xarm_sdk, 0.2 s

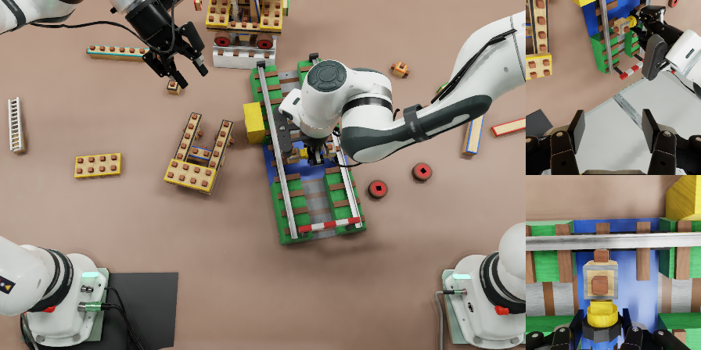R 327 -98 89, 0 -1 -100, 99 16 0, 45. L 396 176 330, -55 -54 -63, 7 -79 61, 61. Camera -93 19 1035, 35 1 -94, 0 -100 -1
right.set_servo_cartesian([326.6, -97.6, 89.3, 179.9, 0.8, 99.3])
right.set_gripper_position(430)
left.set_servo_cartesian([395.9, 176.1, 330.2, 135.9, 28.1, -19.4])
left.set_gripper_position(585)

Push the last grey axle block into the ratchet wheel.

right.set_servo_cartesian([326.1, -95.8, 87.2, 179.5, 0.6, 99.6])
right.set_gripper_position(46)
left.set_servo_cartesian([395.9, 176.2, 331.1, 135.8, 28.2, -19.6])
left.set_gripper_position(590)
